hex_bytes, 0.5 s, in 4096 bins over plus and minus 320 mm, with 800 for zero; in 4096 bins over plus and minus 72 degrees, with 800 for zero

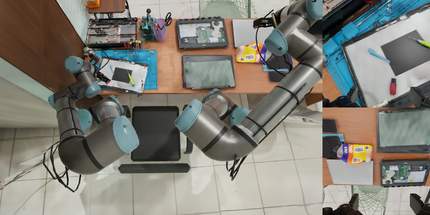R 462 693 586, 2 87 50, -100 3 -1, 88. L -364 1038 520, 9 95 30, 80 11 -59, 87. Camera 1136, 0 96 29, 100 0 0

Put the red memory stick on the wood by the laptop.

8008008008008008000047FC8048037FE7FA7F7000
